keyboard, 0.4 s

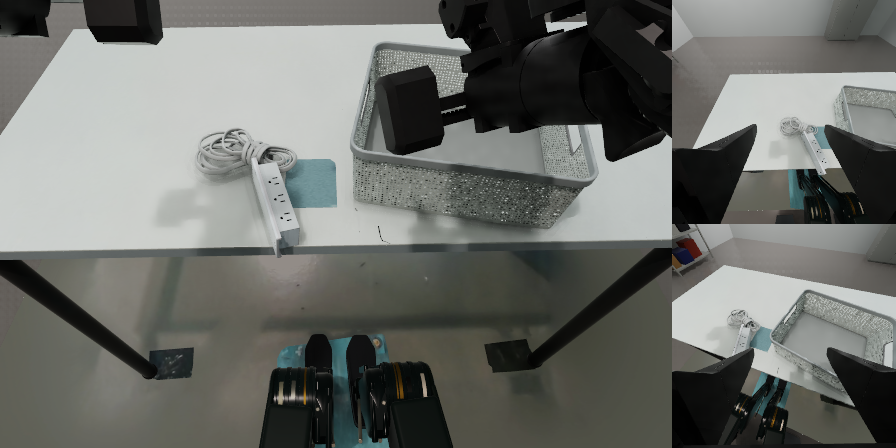R 106 256 335, -27 64 72, 94 0 35, 84. L -219 175 347, 0 59 81, 100 1 -1, 78. Camera 524, 0 81 58, 100 0 0

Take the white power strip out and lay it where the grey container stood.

R> d9 r9 s2
